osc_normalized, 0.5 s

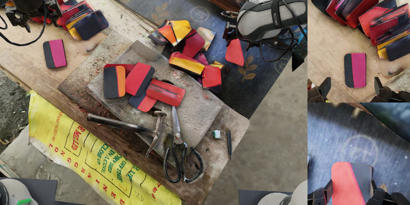R 571 -303 20, -1 3 -100, -20 -98 -3, 67. L 528 349 125, 0 0 -100, 30 -95 0, 81. Camera -1 1 876, 37 -2 -93, 5 -100 4

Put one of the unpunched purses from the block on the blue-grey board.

[0.003, -0.001, 0.001, 0.001, 0.004, 0.002, 0.01, 0.000, 0.000, 0.000, 0.000, 0.000, 0.000, -0.83]
